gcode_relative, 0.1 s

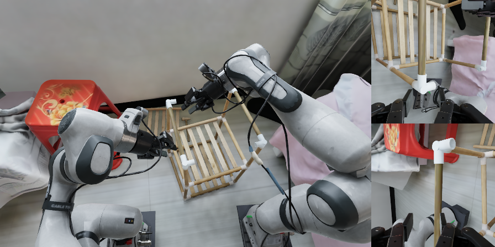R 382 16 633, -20 75 -63, 7 -63 -77, 45. L 194 93 655, 9 -62 -78, 20 -76 63, 44. Camera -110 50 1338, 52 -3 -86, -6 -100 -1

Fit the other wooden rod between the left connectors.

M2
